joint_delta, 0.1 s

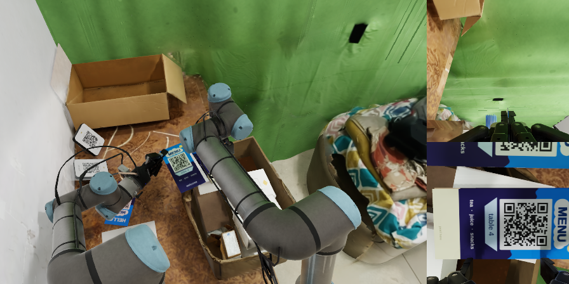R joints -76 -106 -80 -85 87 -270, 621 -220 265, 1 -5 -100, 97 24 -1, 87. L joints -75 -109 -102 -149 -24 -90, 660 3 263, 62 -78 0, 0 0 100, 3. Camera -94 9 1268, 59 -16 -79, -26 -96 0

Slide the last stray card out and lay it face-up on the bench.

R500504515485500500501 L504517514471503500497
